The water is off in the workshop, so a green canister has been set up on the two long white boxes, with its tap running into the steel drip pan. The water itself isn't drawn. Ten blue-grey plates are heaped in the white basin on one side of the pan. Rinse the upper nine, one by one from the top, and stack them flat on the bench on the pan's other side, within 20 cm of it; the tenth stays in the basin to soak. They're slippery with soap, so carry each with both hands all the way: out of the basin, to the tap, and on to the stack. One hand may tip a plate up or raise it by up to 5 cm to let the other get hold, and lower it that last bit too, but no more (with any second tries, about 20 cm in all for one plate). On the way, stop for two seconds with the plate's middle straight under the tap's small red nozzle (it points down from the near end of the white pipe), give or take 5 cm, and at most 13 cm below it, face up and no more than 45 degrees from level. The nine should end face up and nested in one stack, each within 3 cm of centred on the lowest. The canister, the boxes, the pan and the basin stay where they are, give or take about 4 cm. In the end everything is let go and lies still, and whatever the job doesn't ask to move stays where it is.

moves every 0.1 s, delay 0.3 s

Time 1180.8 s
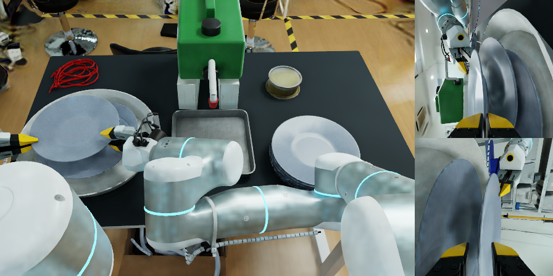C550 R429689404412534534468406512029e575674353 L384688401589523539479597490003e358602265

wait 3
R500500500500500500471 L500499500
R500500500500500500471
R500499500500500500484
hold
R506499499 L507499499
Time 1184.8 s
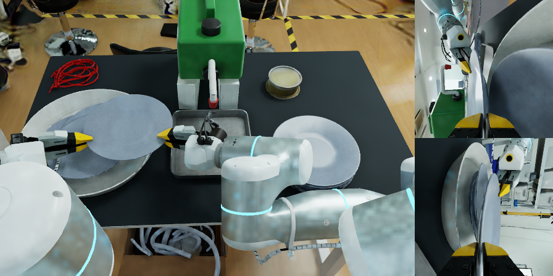C550 R468686403412533533469406513005e617660341 L423686400589524539479597489003e360603258

R517500500 L518500497
R518500500 L519500497
R513500500 L514500498
R513500500 L514500498
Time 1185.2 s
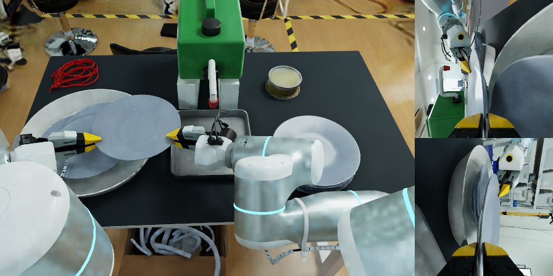C550 R474686403411533533470405512004e623657337 L429685400588524540479597488003e360604257

R515500501500500500497 L516501498
R518501501 L519501497500499499497
R519500501500500500497 L519500497
R518500500 L519500497
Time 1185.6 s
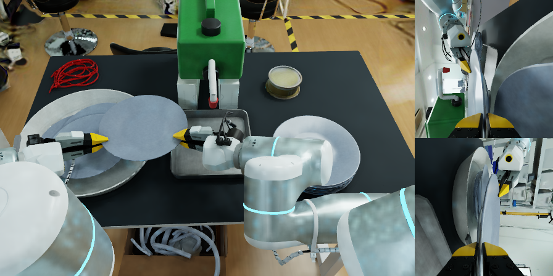C550 R478686403411532532470405512004e628654333 L433685399588524540479597488003e360606257

R518500501 L519500497
R518501501500500501497 L519500497
R519500501 L519500498
R515501501 L516500498
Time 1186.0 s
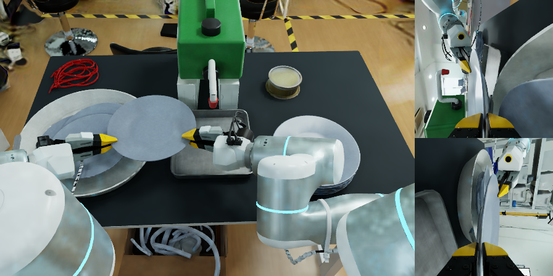C550 R484686403411532532470405511004e634649329 L439686399588524541479597488003e360608257

R514501501 L515500498499500500497
R516501501 L517500497
R519501501500500500497 L520499497
R519501502 L520500497500500499497
